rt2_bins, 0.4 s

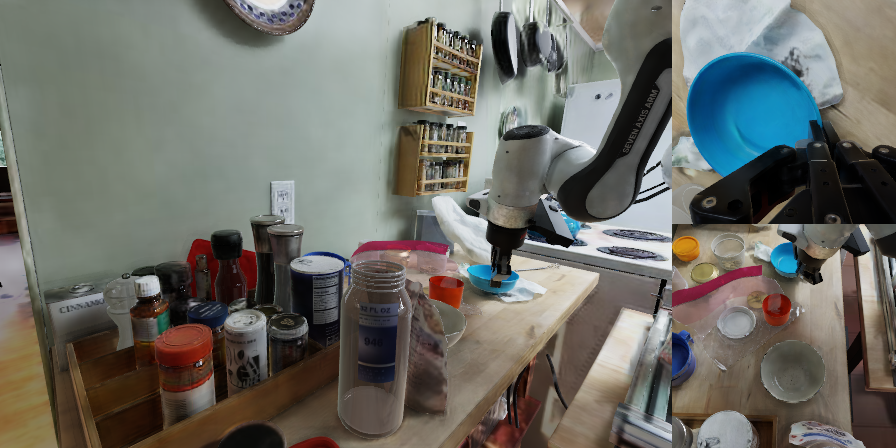R 340 20 46, 17 -31 -94, -46 81 -35, 4. Camera 64 763 315, 73 -65 -20, -67 -75 2

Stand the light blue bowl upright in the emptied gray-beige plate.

0 128 133 175 128 128 128 255
